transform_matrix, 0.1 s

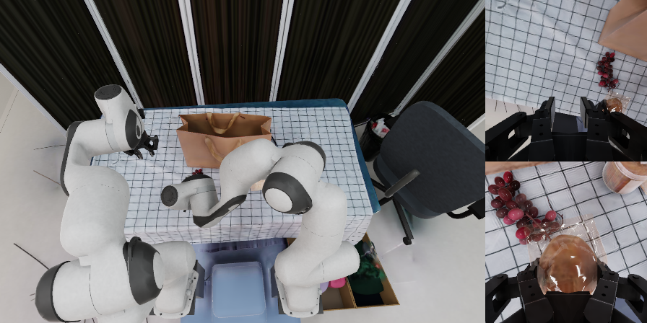R 302 145 81, 30 -22 -93, -34 -93 11, 60. L 385 335 350, 0 0 -100, 28 -96 0, 32. Camera -128 -19 1227, 48 -1 -88, 0 -100 0
right matrix: 0.890 -0.343 0.302 0.302 -0.285 -0.933 -0.220 0.145 0.357 0.109 -0.928 0.081; gripper: 0.060
left matrix: 0.960 0.280 -0.001 0.385 0.280 -0.960 0.002 0.335 -0.001 -0.002 -1.000 0.350; gripper: 0.032

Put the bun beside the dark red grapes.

right matrix: 0.875 -0.368 0.314 0.307 -0.301 -0.922 -0.242 0.144 0.378 0.117 -0.918 0.081
left matrix: 0.960 0.280 -0.001 0.385 0.280 -0.960 0.001 0.335 -0.001 -0.001 -1.000 0.350
